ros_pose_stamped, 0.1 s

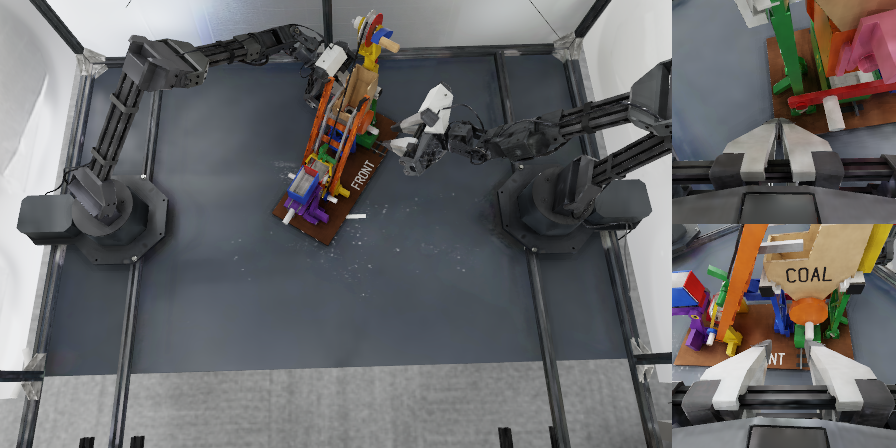R 133 -130 123, 38 79 -48, 88 -47 -9, 36. L 296 -48 21, -36 -67 -65, -77 61 -20, 1. Camera -319 -13 968, 30 1 -95, -2 -100 -1
right_pose: {position: {x: 0.1333, y: -0.1297, z: 0.1228}, orientation: {x: -0.751, y: -0.421, z: -0.417, w: 0.293}}
right_gripper: {position: 0.0356}
left_pose: {position: {x: 0.2965, y: -0.0481, z: 0.0210}, orientation: {x: 0.356, y: -0.835, z: 0.261, w: 0.328}}
left_gripper: {position: 0.0011}

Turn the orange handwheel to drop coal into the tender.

right_pose: {position: {x: 0.1434, y: -0.1437, z: 0.1077}, orientation: {x: -0.760, y: -0.411, z: -0.433, w: 0.256}}
right_gripper: {position: 0.0349}
left_pose: {position: {x: 0.2947, y: -0.0427, z: 0.0064}, orientation: {x: 0.361, y: -0.838, z: 0.247, w: 0.327}}
left_gripper: {position: 0.0009}
